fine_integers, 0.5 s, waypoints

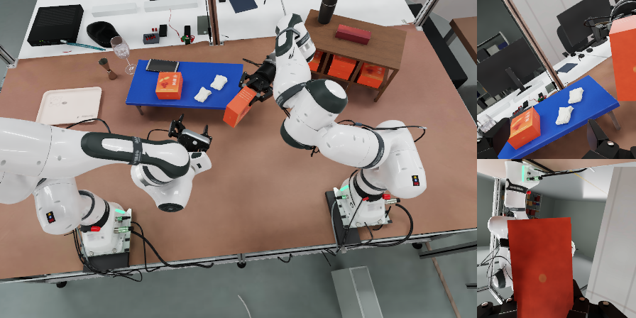R 302 -81 340, -76 65 5, -65 -74 -18, 50. L 239 109 320, 96 -19 -23, -28 -82 -49, 88. Camera -320 -10 1136, 43 -3 -90, -10 -99 -2
30238,-8126,33956,-17550,4734,17287,4964,23939,10871,32032,-21582,8181,-18099,8826

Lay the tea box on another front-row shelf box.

30028,-8217,33957,-17591,4750,17252,1021,21493,36,31525,-22988,11285,-23691,8869
